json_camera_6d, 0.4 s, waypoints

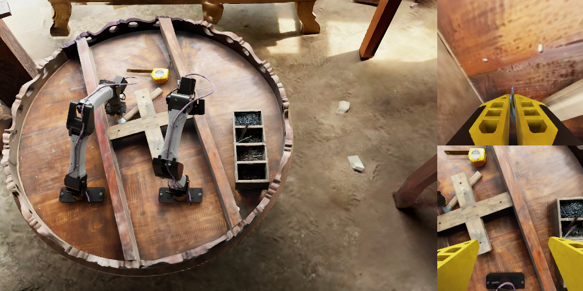R -133 -159 1598, -2 -2 100, 100 -1 2, 94. L -512 -153 1924, -13 44 89, 99 3 14, 6. Camera 1670, 0 -45 -89
{"right": {"position": [-0.133, -0.159, 1.598], "rotation": [-0.007, -1.000, -0.025, 1.000, -0.008, 0.017], "gripper": 0.094}, "left": {"position": [-0.512, -0.153, 1.924], "rotation": [-0.036, -0.897, 0.440, 0.990, 0.027, 0.136], "gripper": 0.006}}

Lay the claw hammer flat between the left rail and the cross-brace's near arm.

{"right": {"position": [-0.133, -0.159, 1.598], "rotation": [-0.007, -1.000, -0.025, 1.000, -0.008, 0.017], "gripper": 0.094}, "left": {"position": [-0.530, -0.190, 1.943], "rotation": [0.137, -0.889, 0.438, 0.977, 0.195, 0.090], "gripper": 0.000}}
